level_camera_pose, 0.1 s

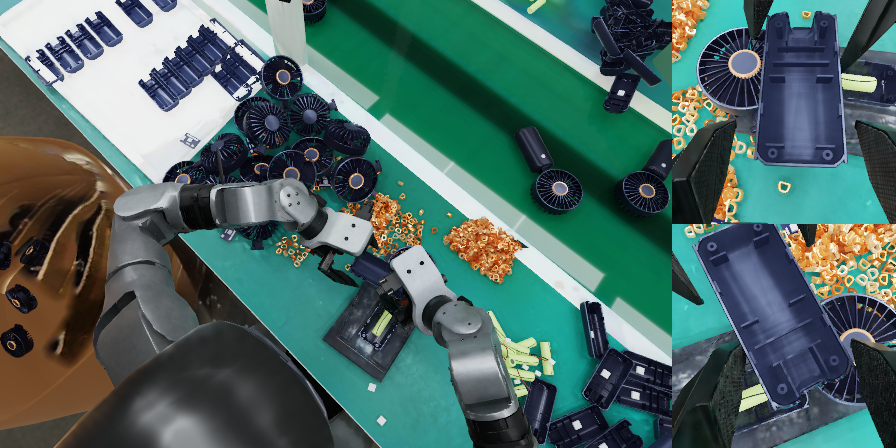R 94 612 115, -35 78 52, 84 1 54, 54. L 45 608 143, 66 66 -36, -47 -1 -88, 65. Camera 708, 0 95 33, 100 0 0
R523653279465578552584501554054 L511652286566566464453499412065

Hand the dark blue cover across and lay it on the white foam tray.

R523653279465578552584501554015 L511652285566565464453498412024
